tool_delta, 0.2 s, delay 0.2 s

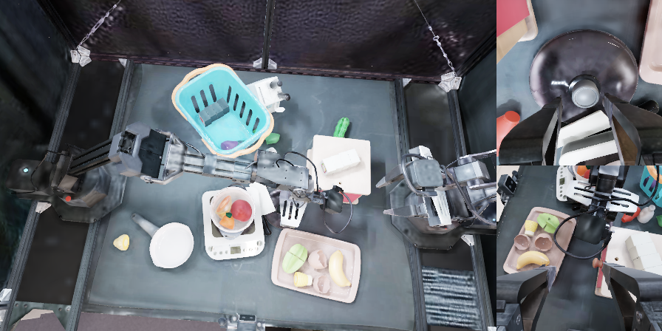R 297 680 176, -64 76 -6, -9 0 100, 48. L 113 884 211, 0 100 -1, -19 -1 -98, 37. Camera 923, 2 94 34, 100 -2 0

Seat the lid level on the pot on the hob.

R500500500500500500501 L501501502500501500501
